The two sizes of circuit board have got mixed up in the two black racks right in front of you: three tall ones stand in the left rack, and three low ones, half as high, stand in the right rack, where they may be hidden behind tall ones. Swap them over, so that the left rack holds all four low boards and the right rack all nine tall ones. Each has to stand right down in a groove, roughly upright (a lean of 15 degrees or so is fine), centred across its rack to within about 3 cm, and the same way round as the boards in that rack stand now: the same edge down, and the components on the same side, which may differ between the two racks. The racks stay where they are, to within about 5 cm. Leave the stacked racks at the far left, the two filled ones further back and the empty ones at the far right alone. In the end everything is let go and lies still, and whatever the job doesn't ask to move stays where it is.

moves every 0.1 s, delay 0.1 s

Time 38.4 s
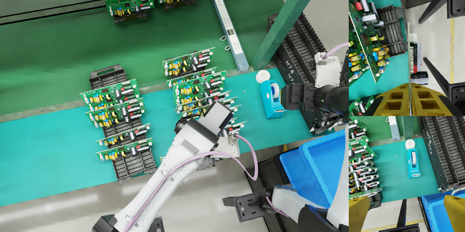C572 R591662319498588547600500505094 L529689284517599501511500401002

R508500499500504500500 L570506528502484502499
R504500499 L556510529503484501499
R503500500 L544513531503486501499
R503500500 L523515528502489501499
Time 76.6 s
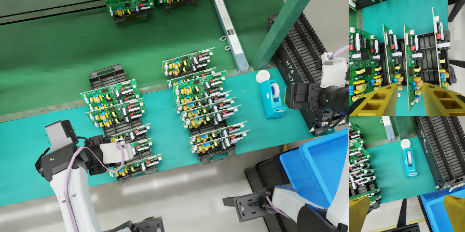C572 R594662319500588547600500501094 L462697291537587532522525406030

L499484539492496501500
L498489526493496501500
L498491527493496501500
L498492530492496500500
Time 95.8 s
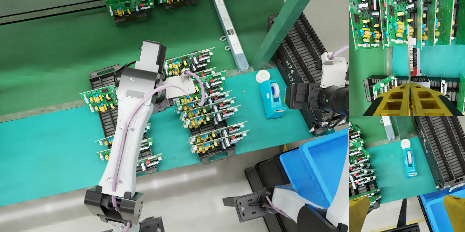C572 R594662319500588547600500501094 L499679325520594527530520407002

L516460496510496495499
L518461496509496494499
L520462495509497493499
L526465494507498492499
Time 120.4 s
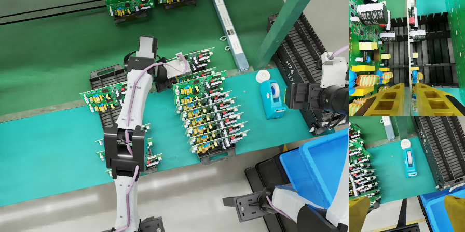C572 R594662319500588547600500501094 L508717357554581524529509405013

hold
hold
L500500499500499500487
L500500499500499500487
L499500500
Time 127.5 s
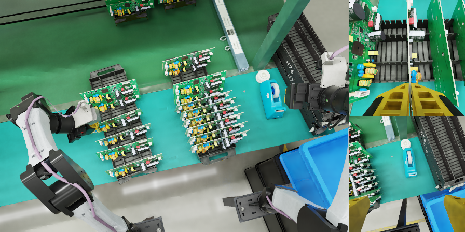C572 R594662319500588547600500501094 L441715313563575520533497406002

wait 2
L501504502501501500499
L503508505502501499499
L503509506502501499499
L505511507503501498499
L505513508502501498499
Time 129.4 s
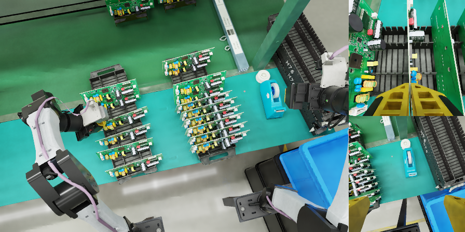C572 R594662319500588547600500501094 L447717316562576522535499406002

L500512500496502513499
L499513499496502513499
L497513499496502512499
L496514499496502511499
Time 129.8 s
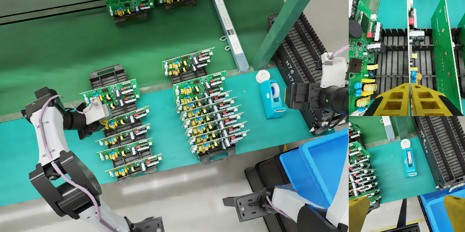C572 R594662319500588547600500501094 L448716316559578521534499406002

L495514498497502510499
L495514498497502510499
L500500500500500500499
hold
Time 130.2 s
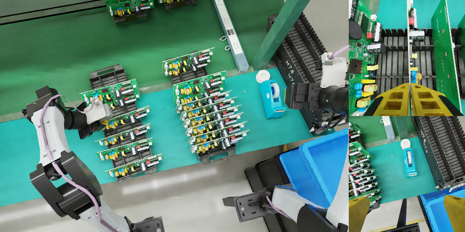C572 R594662319500588547600500501094 L449716316558579520535499406002

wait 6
L499503499500502501499
L497506498499503502499
L495508497499504502499
L493509497499504502499
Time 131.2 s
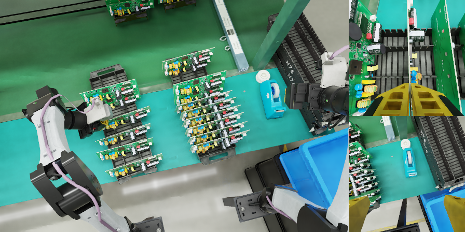C572 R594662319500588547600500501094 L449716316559579520533499406002

L492511496499504502499
L491508495499504503499
L490509495500503504499
L489509494501502505499
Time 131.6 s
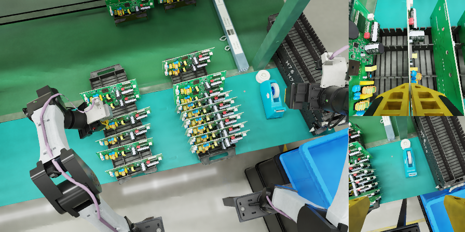C572 R594662319500588547600500501094 L449717316559578518532498405002

L489510494502501507499
L489511493502500508499
L489511493502500509499
L489510494501499509499
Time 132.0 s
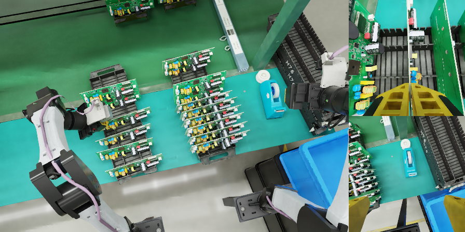C572 R594662319500588547600500501094 L449717316559578520532500405002

L489510495500499508499
L489510495499500508499
L489509495498500507499
L489509495498500507499
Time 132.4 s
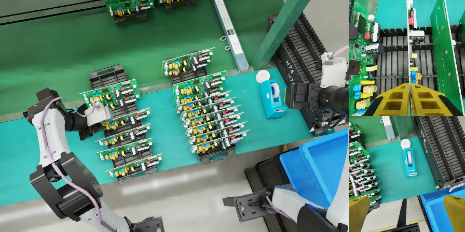C572 R594662319500588547600500501094 L449717316558578522532503405002

L500500500500500500499
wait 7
L497500499500500501499
L495499498499499502499
L493500497499499503499
L490500496499499504499
L490500496499499504499
L489501495500499505499
L488501494500499506499
L490502495500500506499
L492503496500500505499
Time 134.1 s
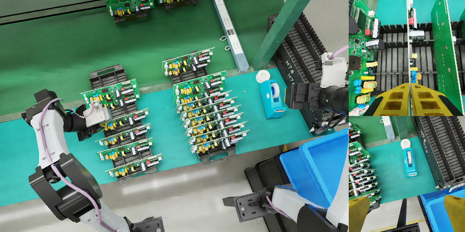C572 R594662319500588547600500501094 L447717315556579522533503406002

L494502497500500504499
L495502497500500504499
L495502497500500504499
L494502497500500504499
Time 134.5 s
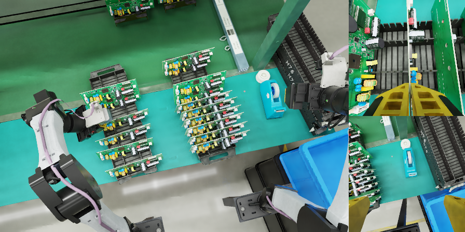C572 R594662319500588547600500501094 L447717315556580523533504406002

L494502497500500503499
L495502498
L496501498
L497501499
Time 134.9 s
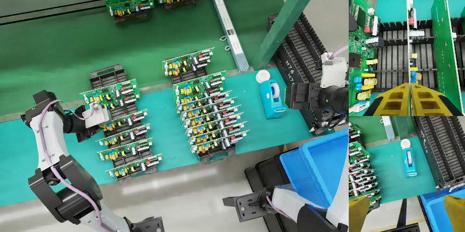C572 R594662319500588547600500501094 L446717315555580523533505406002

L497501499
L497501499
L498501499499500502517
L498501499499500502517
L500500500500500500512
L506495503501500497500
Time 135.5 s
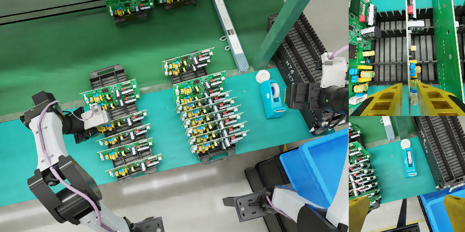C572 R594662319500588547600500501094 L443719313550584521532505406017

L508494504502500496500
L508494504502500496500
L508488504504500497500
L507483504505500498500
L505473504508500501500
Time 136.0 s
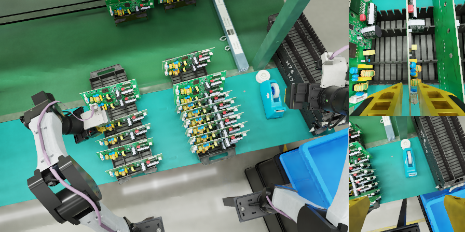C572 R594662319500588547600500501094 L443719314551583522533505406017

L504463504510500503500
L502458510511501503516
L500459517511503501516
L496462530511505499509
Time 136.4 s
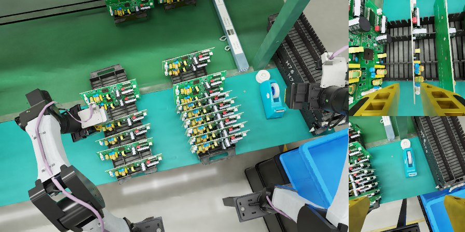C572 R594662319500588547600500501094 L443711314547583528532513406025

L495465538510507497500
L496478539507507495500
L500491533503506493500
L504497525500505492500
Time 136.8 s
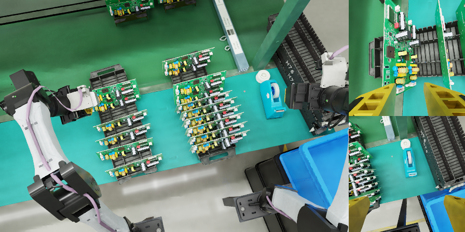C572 R594662319500588547600500501094 L438698328546580538527528408033

L505497518500504493500
L505498515500503494500
L506500513499502494500
L505502513499501495500
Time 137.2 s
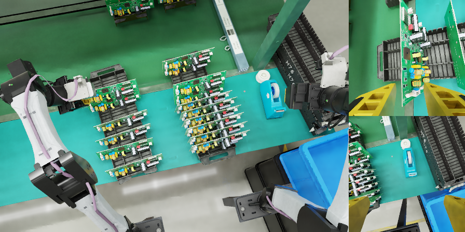C572 R594662319500588547600500501094 L437697334550578538526528408033

L505504512498501495500
L505505510498501495500
L505504508498501495500
L506506506498500495500
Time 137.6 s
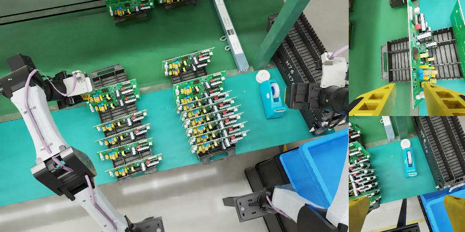C572 R594662319500588547600500501094 L436697338551577538525528408033

L506508506497500495500
L506509507497500495500
L506508506498500495500
L507507504498500495500
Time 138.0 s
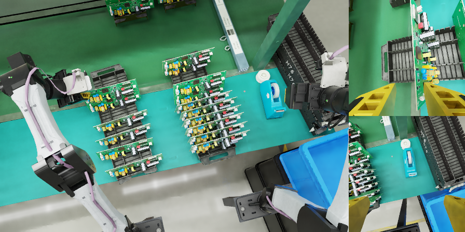C572 R594662319500588547600500501094 L435698340552577537526527407033

L507504502498500495500
L507504502498500496500
L506504502499500496500
L506504503499500496500
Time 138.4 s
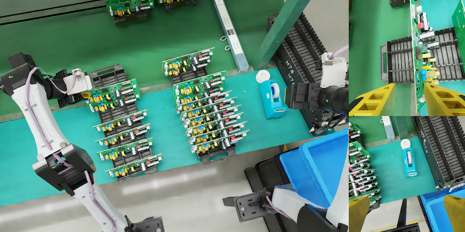C572 R594662319500588547600500501094 L436699340552577536526526407033

L505504503499500497500
L504505502
L502502501
hold
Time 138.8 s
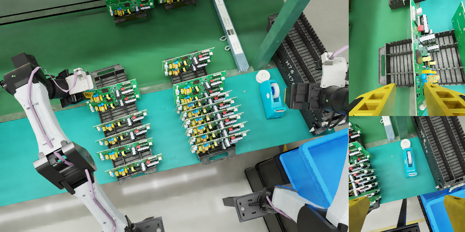C572 R594662319500588547600500501094 L437700340555576535527524407033

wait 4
L501503501500500499500
L502508501499500498500
L503512502
L502515502498500498500
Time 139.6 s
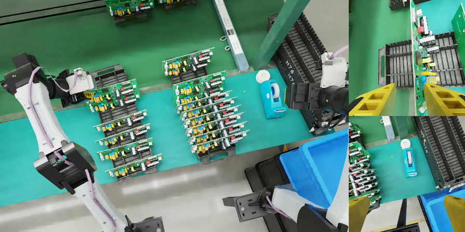C572 R594662319500588547600500501094 L438701340556575535527524407033

L501514503
L501513503499500499500
L501512503
L501510502
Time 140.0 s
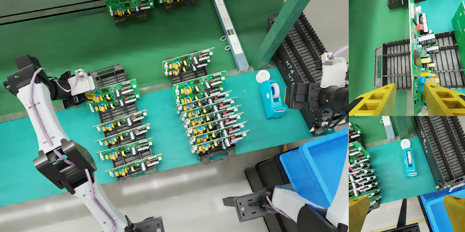C572 R594662319500588547600500501094 L438703340556575534528522406033

L500507502
L501506502
L501506502
L503506495498501499484
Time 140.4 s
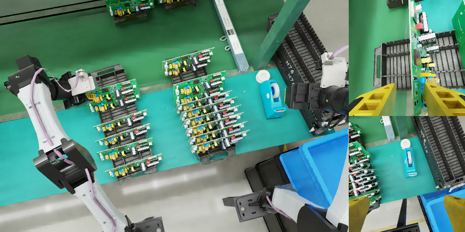C572 R594662319500588547600500501094 L438704341557575534528522406033

L505506488497501499484
L506504483496501499488
L505497481
L503497481497501502500
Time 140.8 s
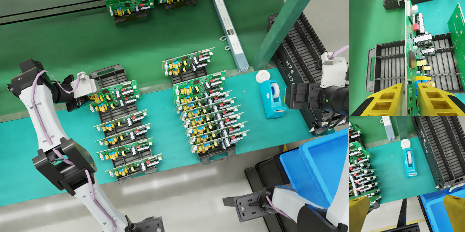C572 R594662319500588547600500501094 L440706338560574532529518406016

L500497483497501503500
L499498485498501503500
L499498484498501504500
L499498484497501504500
